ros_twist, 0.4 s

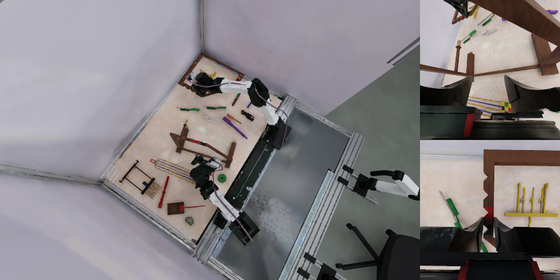R 569 -245 84, 70 0 -72, 1 -100 0, 25. L 277 123 137, 38 -84 -38, -87 -19 -46, 80. Camera 128 300 1298, 15 -24 -96, -84 -54 1

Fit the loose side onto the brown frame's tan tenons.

right_twist: {linear: {x: -0.050, y: 0.019, z: 0.099}, angular: {x: 0.47, y: -0.04, z: 0.11}}
right_gripper: {position: 0.000}
left_twist: {linear: {x: -0.001, y: 0.001, z: -0.001}, angular: {x: 0.00, y: 0.00, z: 0.00}}
left_gripper: {position: 0.080}
